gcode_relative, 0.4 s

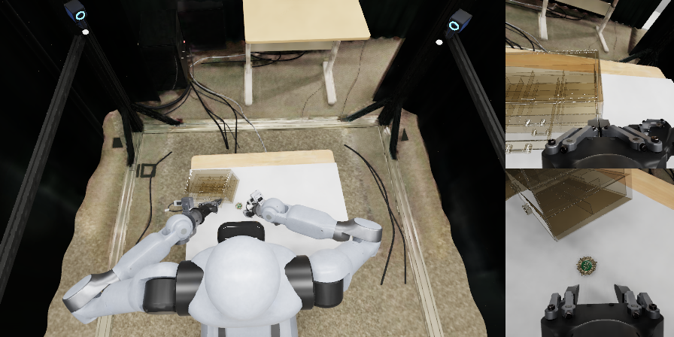R 414 -22 50, 38 32 -87, 63 -78 -1, 53. L 412 99 176, 60 -48 -64, -24 -87 42, 2. Camera -95 -13 1429, 47 -3 -88, -5 -100 0

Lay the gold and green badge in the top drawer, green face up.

T1 G91 G1 X16.5 Y35.7 Z-18.6 A-0.1 B-0.1 C0.0 S51.7
T2 G91 G1 X0.0 Y0.0 Z0.0 A0.0 B0.0 C0.0 S0.0
